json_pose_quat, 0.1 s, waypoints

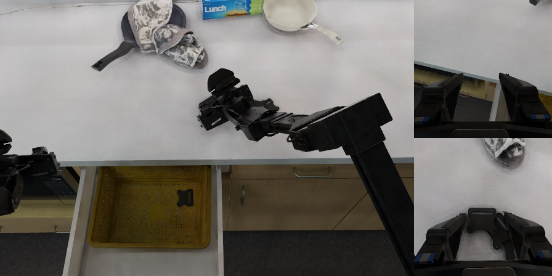R 579 12 18, 69 40 -60, 57 -81 12, 64. L 370 417 123, 78 19 -59, 23 -97 0, 58. Camera -15 15 845, 50 1 -87, -1 -100 -2
{"right": {"position": [0.579, 0.012, 0.018], "rotation": [0.082, -0.843, -0.296, -0.441], "gripper": 0.064}, "left": {"position": [0.370, 0.417, 0.123], "rotation": [0.053, -0.886, -0.105, -0.449], "gripper": 0.058}}

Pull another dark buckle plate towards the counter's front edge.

{"right": {"position": [0.571, 0.015, 0.010], "rotation": [0.080, -0.846, -0.303, -0.431], "gripper": 0.032}, "left": {"position": [0.370, 0.417, 0.124], "rotation": [0.052, -0.886, -0.102, -0.449], "gripper": 0.059}}
